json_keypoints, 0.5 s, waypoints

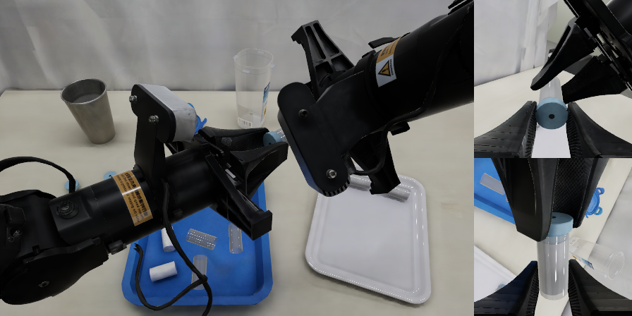R 287 -88 269, 50 35 -79, 64 46 61, 22. L 257 -45 268, 57 -82 -8, -80 -58 15, 24. Camera 19 -16 506, 68 0 -73, 1 -100 1
{"right": {"points": [226.1, -130.4, 364.0, 273.3, -97.8, 256.5, 300.1, -78.7, 282.1]}, "left": {"points": [188.6, 52.7, 277.9, 239.5, -58.0, 271.7, 274.9, -32.6, 265.0]}}

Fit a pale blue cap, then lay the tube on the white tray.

{"right": {"points": [225.9, -129.0, 364.3, 279.9, -90.9, 263.6, 292.7, -81.6, 276.0]}, "left": {"points": [191.3, 49.8, 272.3, 252.7, -53.7, 269.3, 268.8, -42.2, 266.4]}}
